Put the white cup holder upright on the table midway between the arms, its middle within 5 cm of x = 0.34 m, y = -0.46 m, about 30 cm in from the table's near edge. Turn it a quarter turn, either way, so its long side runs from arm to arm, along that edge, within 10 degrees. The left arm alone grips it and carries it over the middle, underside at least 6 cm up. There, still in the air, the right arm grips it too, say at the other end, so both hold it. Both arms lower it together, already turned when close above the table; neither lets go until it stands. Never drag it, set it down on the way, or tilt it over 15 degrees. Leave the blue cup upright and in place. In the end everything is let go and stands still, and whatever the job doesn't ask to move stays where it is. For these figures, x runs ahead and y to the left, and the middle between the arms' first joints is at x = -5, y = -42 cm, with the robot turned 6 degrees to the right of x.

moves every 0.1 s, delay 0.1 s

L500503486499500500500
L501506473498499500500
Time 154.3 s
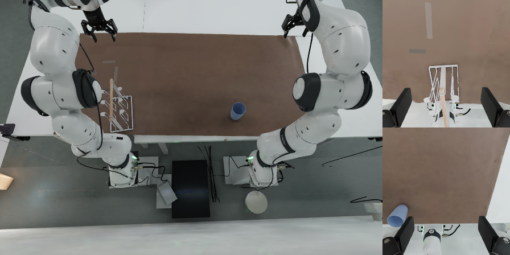C569 R628673433505598483600495503088e614626330 L395684436500599484600501506088e402627328

L501509458496499500500
L501509446496498499500
L501507444497498499500
L501506440497497500500
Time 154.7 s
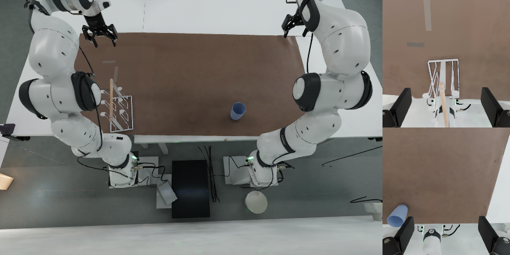C569 R628673433505598483600495503088e614626330 L395687428501598479600500506088e402626323

L501507439497497500500
L500508442498497500500
L500510442498497500500
L500511441498497500500
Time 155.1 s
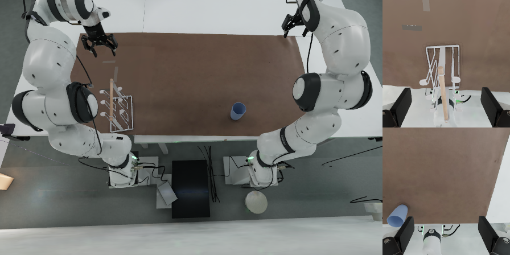C569 R628673433505598483600495503088e614626330 L396689414502597475600500508088e402624312

L499511445498497500500
L499513444498497500500
L499515444497497500500
L499515447497497500500
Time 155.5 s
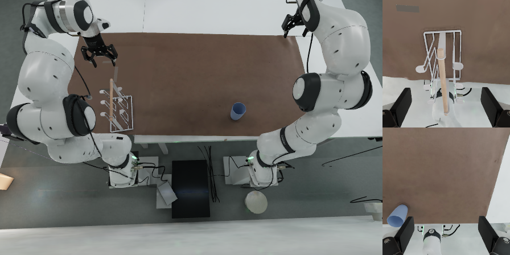C569 R628673433505598483600495503088e614626330 L396693401503596471600500509088e402624302

L499518450498497500500
L499520454498497500500
L499520459499497500500
L499518464
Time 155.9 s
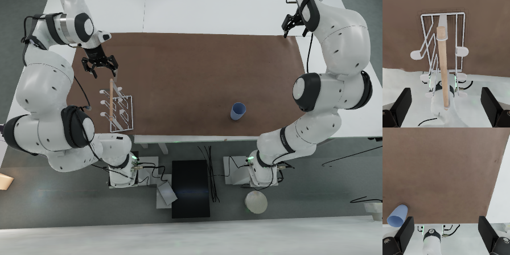C569 R628673433505598483600495503088e614626330 L397699390504594467599500510088e402625294

L499512475
L499512483502498500500
L498512488502497500500
L498513491502497500500
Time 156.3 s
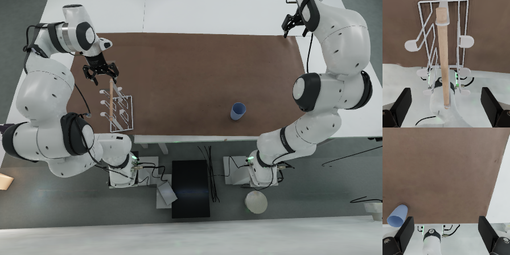C569 R628673433505598483600495503088e614626330 L397703384504593465599500511088e403626290

L498512492502497500500
L498511492502498500500
L499510492502498500500
L499510493502498500500
